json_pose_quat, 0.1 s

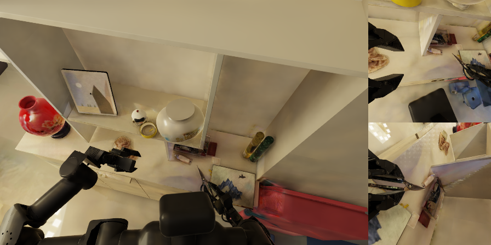R 274 -141 67, 76 45 -47, 50 -86 -1, 29. L 359 225 255, 19 -42 -89, -90 29 -33, 55. Camera 12 -1 1268, 49 -1 -87, -2 -100 0
{"right": {"position": [0.274, -0.141, 0.067], "rotation": [0.140, -0.828, -0.220, -0.496], "gripper": 0.029}, "left": {"position": [0.359, 0.225, 0.255], "rotation": [0.038, 0.547, -0.803, 0.234], "gripper": 0.055}}

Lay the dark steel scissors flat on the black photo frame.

{"right": {"position": [0.274, -0.180, 0.064], "rotation": [0.150, -0.822, -0.244, -0.492], "gripper": 0.016}, "left": {"rotation": [0.038, 0.546, -0.804, 0.233]}}
